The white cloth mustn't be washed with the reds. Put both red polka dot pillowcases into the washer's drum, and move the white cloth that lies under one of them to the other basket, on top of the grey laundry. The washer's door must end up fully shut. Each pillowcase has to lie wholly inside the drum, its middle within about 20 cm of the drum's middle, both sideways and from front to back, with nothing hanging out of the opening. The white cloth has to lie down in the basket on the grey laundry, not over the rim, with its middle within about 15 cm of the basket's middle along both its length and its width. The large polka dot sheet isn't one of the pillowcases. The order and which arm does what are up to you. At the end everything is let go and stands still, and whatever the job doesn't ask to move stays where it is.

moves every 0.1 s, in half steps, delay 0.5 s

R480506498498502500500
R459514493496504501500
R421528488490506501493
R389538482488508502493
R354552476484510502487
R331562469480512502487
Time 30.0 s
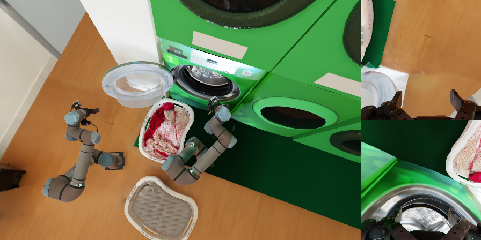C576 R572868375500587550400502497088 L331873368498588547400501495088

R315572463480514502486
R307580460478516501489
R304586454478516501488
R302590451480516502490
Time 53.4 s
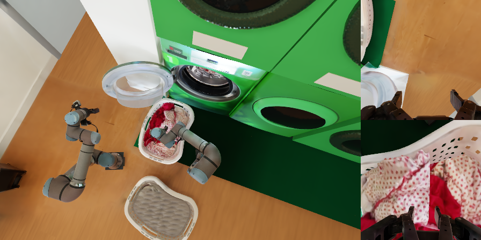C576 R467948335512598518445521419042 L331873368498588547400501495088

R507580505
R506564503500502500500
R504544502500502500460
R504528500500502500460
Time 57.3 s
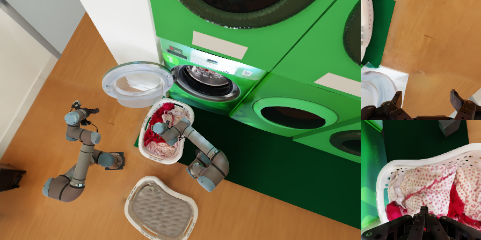C576 R475917341512597522455525415001 L331873368498588547400501495088

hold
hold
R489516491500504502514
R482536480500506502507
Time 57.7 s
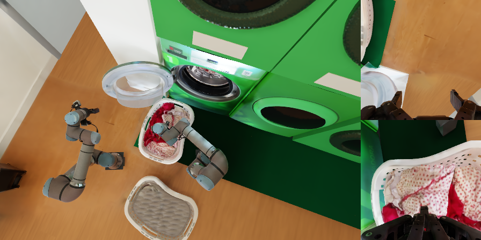C576 R474921340512597521453524415001 L331873368498588547400501495088

R469572460498512502521
R459606444498518502521
R450628431496522503525
R447644423496524503525
R451632427496522503525
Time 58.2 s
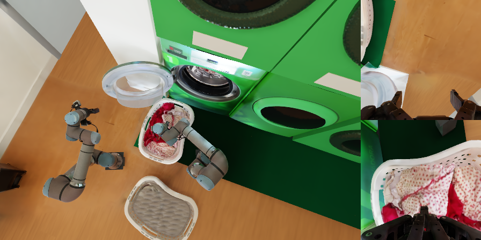C576 R473921339512597521453524415001 L331873368498588547400501495088

R458618436496518503521
R471582454498514502511
R481554471498508500507
R490530485
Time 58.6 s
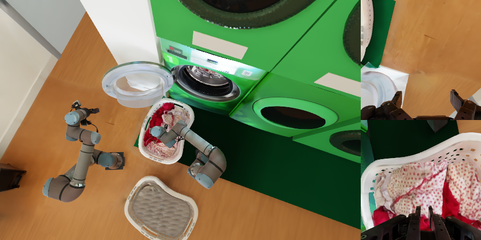C576 R469932334512597519447523418019 L331873368498588547400501495088

R495516493
R498508498
R500504498
hold
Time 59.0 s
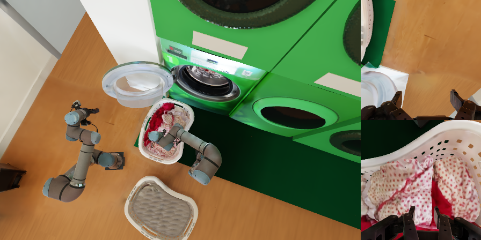C576 R463946326512598517440521422041 L331873368498588547400501495088

hold
hold
hold
R504516502
